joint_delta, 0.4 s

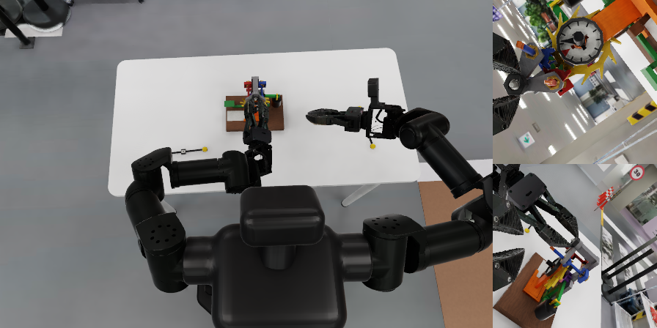R joints -38 -72 45 -105 -91 34 33, 456 -152 242, 28 89 -35, 67 -44 -59, 17. L joints -55 29 -92 -109 -134 -28 -83, 537 22 209, 100 0 -1, 0 82 58, 25. Camera -24 57 1250, 30 0 -95, -2 -100 -1

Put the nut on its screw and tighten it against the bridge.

R500500500500500500500501 L500500502503500500504515
